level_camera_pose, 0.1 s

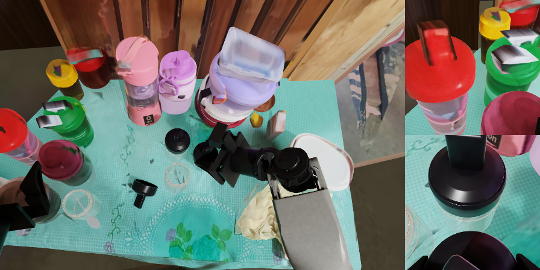R 96 554 176, -66 67 33, 45 1 89, 58. L -256 455 95, -14 40 91, 99 0 16, 89. Camera 646, 15 92 37, 99 -16 0
R524639294434567533545501589058 L436614274486540591599500516089

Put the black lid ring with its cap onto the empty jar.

R524632289438568540554500584052
